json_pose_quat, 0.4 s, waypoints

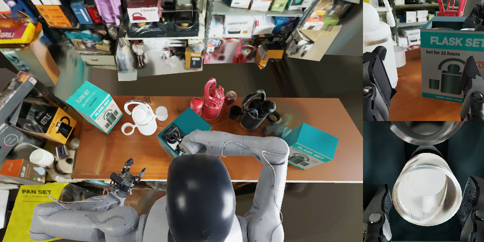R 393 41 198, 24 24 -94, 71 -71 0, 78. L 281 263 230, 81 -53 26, -55 -84 0, 75. Camera 54 25 1272, 41 2 -91, 1 -100 -1
{"right": {"position": [0.393, 0.041, 0.198], "rotation": [0.067, -0.910, -0.376, -0.160], "gripper": 0.078}, "left": {"position": [0.281, 0.263, 0.230], "rotation": [0.228, 0.582, -0.171, 0.761], "gripper": 0.075}}

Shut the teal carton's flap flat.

{"right": {"position": [0.393, 0.037, 0.267], "rotation": [0.073, -0.907, -0.379, -0.169], "gripper": 0.077}}
